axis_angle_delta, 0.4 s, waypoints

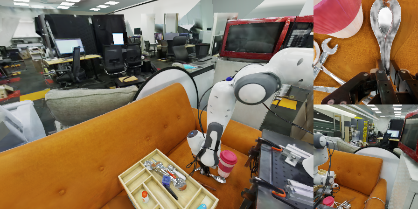R 383 0 71, -38 -11 -92, -5 99 -9, 15. Camera 324 594 907, 55 -68 -50, -79 -61 -3

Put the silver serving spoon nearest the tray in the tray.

position: 2.8 1.5 7.6; rotation: 0.04 0.61 -0.79 0.3; gripper: 0.0
